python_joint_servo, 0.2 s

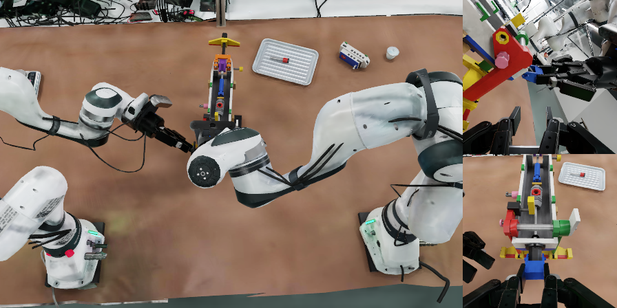R joints 59 12 24 -113 -45 117 111, 207 40 253, 56 -6 -82, -7 -100 2, 29. L joints 56 57 -79 -148 -37 136 72, 228 132 229, -56 -82 -11, -47 21 86, 40. Camera -271 20 1221, 43 -2 -90, -4 -100 0
right.servo_j([1.028, 0.214, 0.419, -1.977, -0.787, 2.035, 1.932])
right.gripper.move(0.029)
left.servo_j([0.972, 1.002, -1.373, -2.589, -0.645, 2.368, 1.259])
left.gripper.move(0.040)

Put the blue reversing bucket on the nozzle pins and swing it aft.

right.servo_j([1.120, 0.266, 0.410, -1.978, -0.992, 1.923, 2.140])
right.gripper.move(0.000)
left.gripper.move(0.041)
